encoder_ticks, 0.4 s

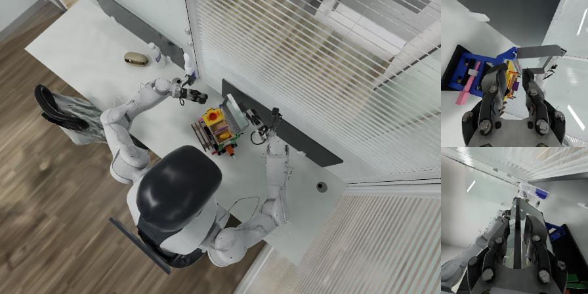R joints -24 -64 23 -63 41 -18 36, 564 47 301, 30 95 -2, 35 -13 -93, 25. L joints 56 -30 -51 -72 -55 -7 -52, 504 309 212, 54 -78 -31, 19 -24 95, 24. Camera 139 -96 1312, 17 13 -98, 63 -77 1
1777,1315,2304,1332,2519,1842,2461,25,2683,1709,1473,1232,1426,1971,1454,24

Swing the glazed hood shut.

1786,1289,2300,1357,2512,1842,2463,24,2683,1709,1473,1232,1426,1971,1454,24
